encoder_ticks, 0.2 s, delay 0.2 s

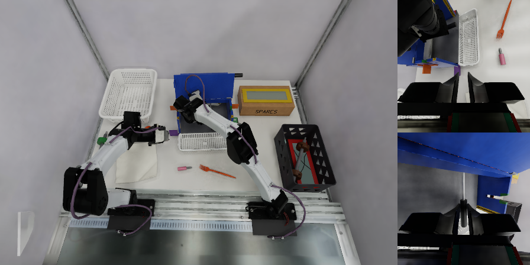R joints 45 142 131 -67 49 25, 427 -40 94, 64 -43 -64, 4 -81 59, 17. L joints -7 74 45 -25 52 76, 290 162 137, 27 -83 -48, -91 -6 -41, 20. Camera -171 2 960, 51 2 -86, 3 -100 0
2565,3667,3536,1285,2611,2329,17,1973,2892,2555,1765,2638,2909,20

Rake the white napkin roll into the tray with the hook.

2602,3608,3399,1277,2684,2372,0,1973,2892,2555,1765,2638,2909,20
